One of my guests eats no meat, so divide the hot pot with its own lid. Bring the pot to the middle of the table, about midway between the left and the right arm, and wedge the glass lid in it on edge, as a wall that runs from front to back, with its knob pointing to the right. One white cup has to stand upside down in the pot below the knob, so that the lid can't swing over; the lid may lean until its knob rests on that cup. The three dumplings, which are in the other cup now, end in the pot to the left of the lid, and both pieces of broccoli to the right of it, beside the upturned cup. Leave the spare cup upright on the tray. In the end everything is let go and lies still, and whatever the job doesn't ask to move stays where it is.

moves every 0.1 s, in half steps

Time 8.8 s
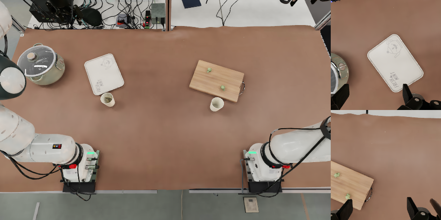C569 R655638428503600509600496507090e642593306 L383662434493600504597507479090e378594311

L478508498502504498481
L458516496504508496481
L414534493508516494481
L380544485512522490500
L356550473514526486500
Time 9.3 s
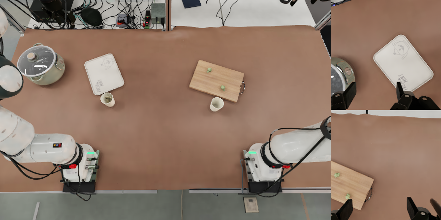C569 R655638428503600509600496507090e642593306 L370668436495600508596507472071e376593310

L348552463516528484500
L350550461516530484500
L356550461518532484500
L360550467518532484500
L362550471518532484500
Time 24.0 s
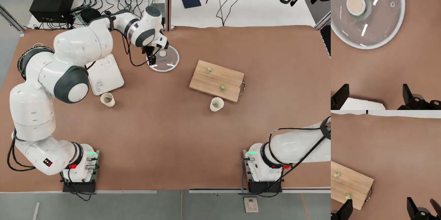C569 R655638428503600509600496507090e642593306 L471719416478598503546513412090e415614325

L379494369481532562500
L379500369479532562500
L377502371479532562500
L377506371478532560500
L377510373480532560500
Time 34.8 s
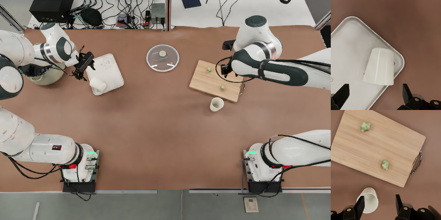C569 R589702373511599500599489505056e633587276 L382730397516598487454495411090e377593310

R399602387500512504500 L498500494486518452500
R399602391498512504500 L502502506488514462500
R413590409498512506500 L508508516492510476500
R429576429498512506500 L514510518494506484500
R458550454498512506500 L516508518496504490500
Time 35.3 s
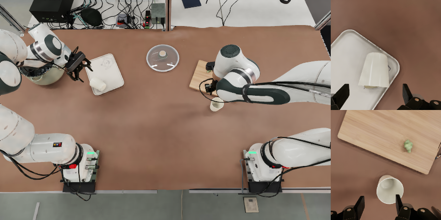C569 R573716357512599500599488505056e630588278 L380730395531593481449500414090e373594312

R480530474498512506500 L516506516496504490500
R494516488498510506500 L512504514496504492500
R498508492500510506500 L510502514496502492500
R498506492500510506500 L506504514496502494500
R498506492500510506500 L504506510
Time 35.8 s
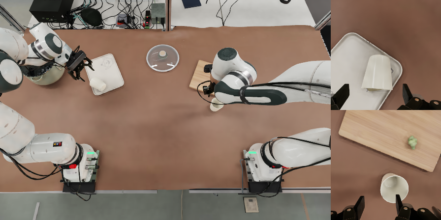C569 R571719355512599499599488503056e629588280 L381730397534592479447500415090e373595315

R500506490500508506500 L502504506
R500506490500506504500
R502502490
R500498494 L500496496
R500496496 L500496496
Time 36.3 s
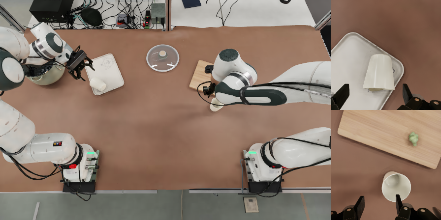C569 R571721354510600498600490499056e629588280 L382731398534591478447500415090e372597317

R502494500 L500496496
R504494500 L500496496
R504494500 L500496496
R504494500 L500496496
R504494500 L500496496
R504496498 L500496496
L500496496
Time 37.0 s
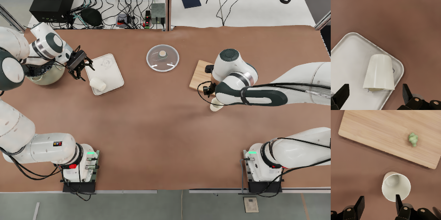C569 R571720354509600499600491499056e630588279 L382731398534591478447500415090e372596316

L500496496
L500496496
L500498494
L500500494
L500500494
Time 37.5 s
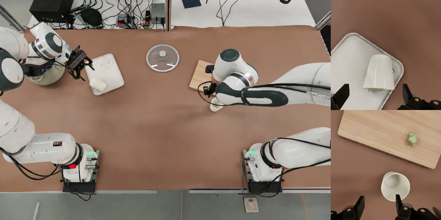C569 R571720354509600499600491499056e630588279 L382731398534591478447500415090e373596316

hold
hold
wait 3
L506522498500504500500
L512542492500510500500
L522568488500512500500
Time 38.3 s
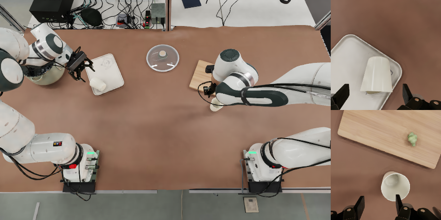C569 R571720354510600499600490499056e630588279 L382732395534591477446500416090e373596316

L528592488502512500500
L530596492502508500500
L528590496
L524580500
L520572502
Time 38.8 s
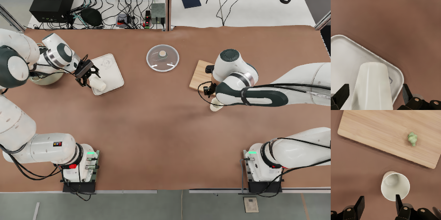C569 R571720354510600499600490499056e630588279 L387745391533591476443499418090e373599321

L518560504
L516552504
L512540508
L510530510
L508522512
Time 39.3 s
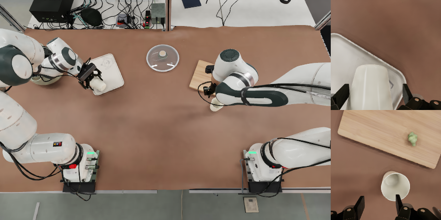C569 R571720354510600499600490500056e630588279 L388750390533591476443499418090e374601324

L506520512
L506520512502502500460
L506518510502502500460
L504514508500500500460
L502508508500500500460
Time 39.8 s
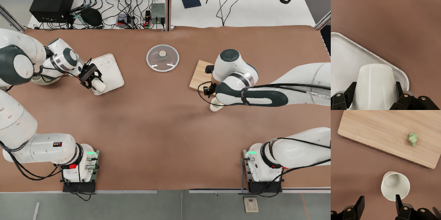C569 R571720354510600499600490500056e630588279 L389751391533591477442500418069e374602325

L502508506500500500460
L502508506500500500460
L502508506500500500460
L500508506
L500508506
L500508506
L500508506
L500508504
L500508504
L500508504e488506508
L500508504e486506508
L498504504502498504490
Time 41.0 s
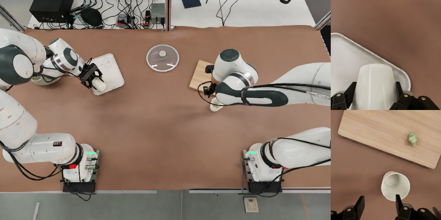C569 R571720354510600499600490500056e630588279 L390751392534591477442501418069e374602325

L494502500506498512490
L492494500514494526490
L490488494520490538490
L500500500500500500490
L500500500500500500490
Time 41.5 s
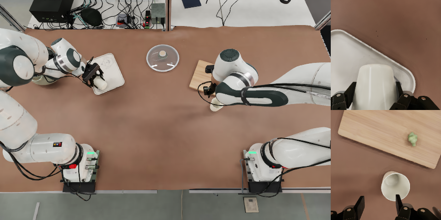C569 R571720354510600499600490500056e630588279 L392752394530594482443503418069e375601324

L494498496496502494490
L488508496
L488510496
L488510496
L488510496
L488510496
L488510496
L488510496
L488510496
L488496496496500502490
L488482496496498506490
L488470496500496514490
L488458498504494522490
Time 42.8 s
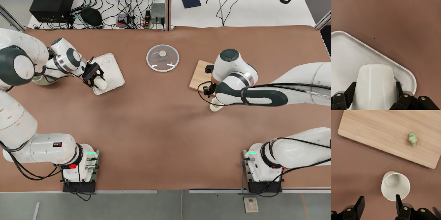C569 R571720354510600499600490499056e630588279 L392751395531593482444503417069e375602324

L486450498510492532490
L486442494516490538490
L484438484518490540490
L484436476520488540490
L482440476520484542490
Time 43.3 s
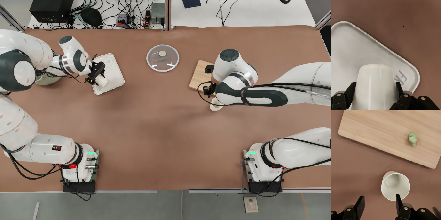C569 R571720354510600499600490499056e630588279 L392747398510599493449499414069e380598319

L480446480520480542490
L482452484520476542490
L484458488520474542490
L486460492520472542490
L486460496520472542490
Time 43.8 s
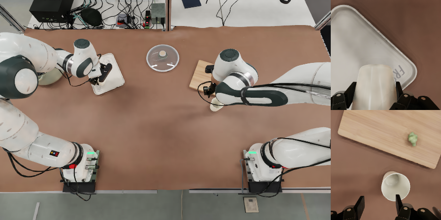C569 R571720354510600499600490499056e630588279 L392744399484599504462497407069e385596314

L486462498520472544490
L480462502518472548490
L478466516516472554490
L478470530516474558490
L480480542517476562490
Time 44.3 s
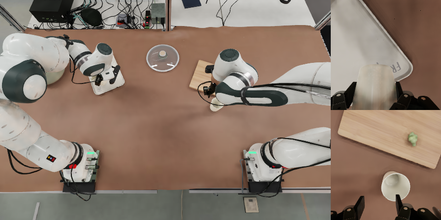C569 R571720354510600499600490499056e630588279 L393741397456590506479496402069e393597315

L480486550517476566490
L480490552519480568490
L478492556519484570490
L478490556519490568490
L478488556519494568490
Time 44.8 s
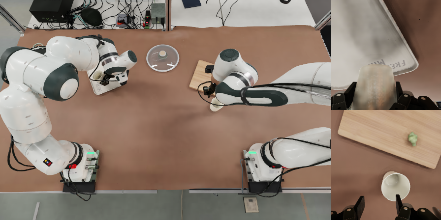C569 R571720354510600499600490499056e630588279 L394744401426567503491495401069e409610324

L478496552516498556490
L478502548514500544490
L476502542514502530490
L474496538514502520490
L476494534512502512490
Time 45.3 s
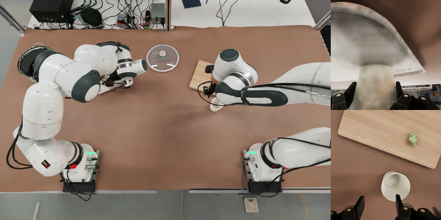C569 R571720354510600499600490499056e630588279 L394750403414552504492495400069e419622329

L476502532512502508490
L478502530512502506490
L478502528510502506490e492510516
L478502528510502506490e490510514
L478502528510502506490
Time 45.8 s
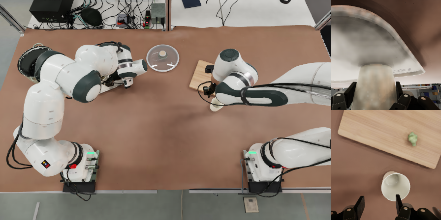C569 R571720354510600499600490499056e630588279 L393750404414550504492496400069e420623330

L478502526510502504521
L478502526510502504521
L480502526510502504522
L480498526510502504516
L494482522508502504500
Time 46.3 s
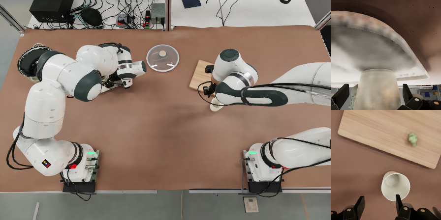C569 R571720354510600499600490499056e630588279 L391752405413549506492498400090e420625331

L514468516506502502500
L534458508
L544450500
L548436494
L550424490
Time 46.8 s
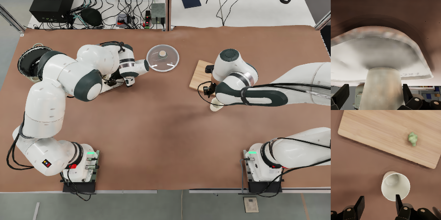C569 R571720354510600499600490499056e630588279 L397750408414550508491500400090e419625331

L538386486502494498500
L524354482502486492500
L482328478504476480500
L444318474506468468500
L396340471506460458460
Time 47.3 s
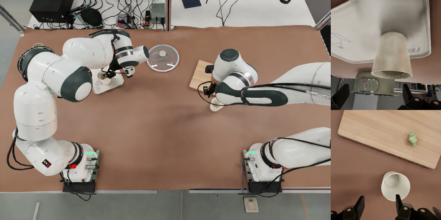C569 R571720354510600499600490499056e630588279 L399732411415553505498507400090e415616327

L360368463508456452460
L340414459508456450460
L336454457510458448473
L342484457510460450489
L350502459510460452500
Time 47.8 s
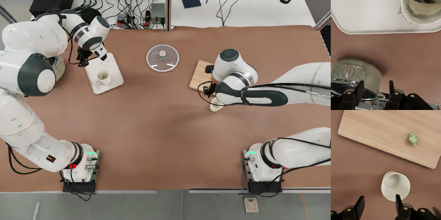C569 R571720354510600499600490499056e630588279 L367715412433573489529512405047e393600320

L356506463510462452500
L360506471512462452500
L362504475514462452500
L362500479514464452500
L368498485516464454500
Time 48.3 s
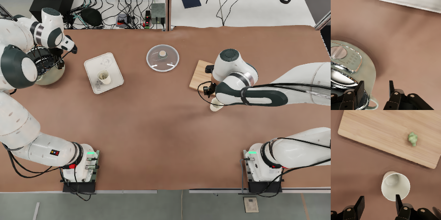C569 R571720354510600499600490499056e630588279 L331719410462590481558507419046e378598320

L372494495516466456500
L400494503514472464500
L424498511510478470500
L468502514506488480500
L500502516504496486500
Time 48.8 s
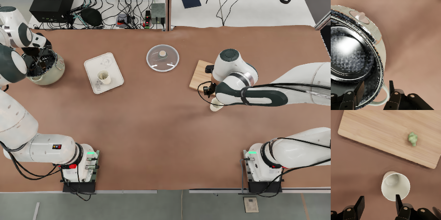C569 R571720354510600499600490499056e630588279 L310719408481597483572502430046e369600322

L520498514502500490500
L526494512502502492500
L524490508502502492500
L524490506502502492500
L520490502500502492500
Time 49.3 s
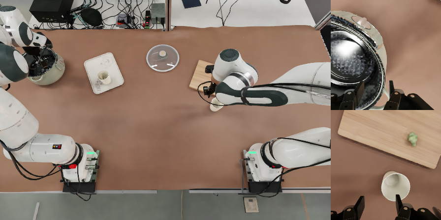C569 R571720354510600499600490499056e630588279 L310720410483597484572501431046e369601323

L514490496
L506492494
L502494492
L502496494
L502496494
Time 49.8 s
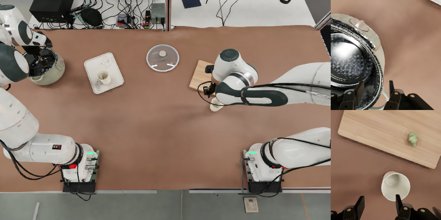C569 R571720354510600499600490499056e630588279 L312719410485597483572499430046e370601323

L502496496
L502496496
L502496498
hold
hold
hold
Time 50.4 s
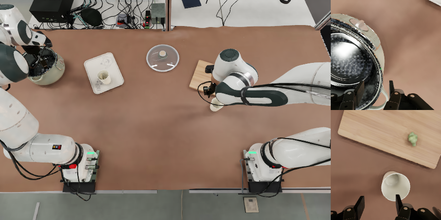C569 R571720354510600499600490499056e630588279 L312718410485597483572499430046e370601323

hold
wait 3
R502518494 L506522496500496502500
R504536490 L508542496500494504500
R506568486 L504572492500494506500
R510594486 L498598494502492506500
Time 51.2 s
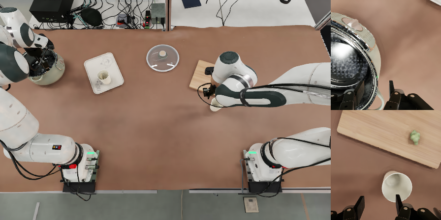C569 R571724353509600499600491500056e629588281 L314722408485597482572498431046e370601323

R514602490 L488604496502492506500
R514602496 L482602500502494506500
R510586500 L480582504502494506500
R508570500 L480562508502494504500
R506554502 L484540510502494504500
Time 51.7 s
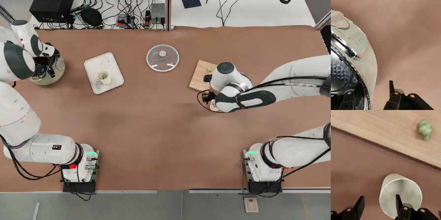C569 R573740352509600498600492501056e625590293 L313736405484597481573498431047e370605328

R506540502 L486524512504496504500
R506526502 L488518514504496502500
R506514504 L488516514504496502500
R506508504 L490516514504496502460
R506506504 L490516514504496502460
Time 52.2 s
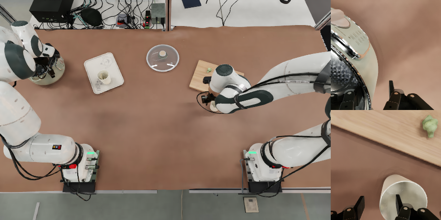C569 R573743352508600497600492501056e624591296 L312737406484597482573500432038e370605329

R506506504 L492516512502496502460
R506506504 L500518502498496500470
R504506502 L508518494494498500483
R502506500 L508518494496498500483
R502504498 L508518494496498500483
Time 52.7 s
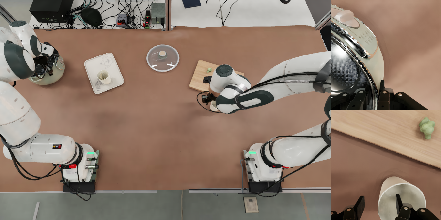C569 R573744353509600499600491499056e624592297 L310736408483597484573502432018e369606329

R500504496 L508518494
R500500496 L508518494
R498500496 L508518494
L508518494
R500498498500500500460 L508518494
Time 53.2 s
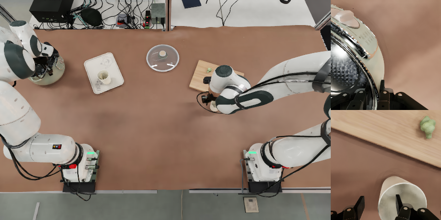C569 R573744352510600499600490499056e624592297 L310736408483597484573502432018e369606329

R500498498500500500460 L508518494
R502498500500500500460 L508518494
R502498500500500500462 L508518494
R500498500500500500477 L508518494
R500498500500500500485 L508518494
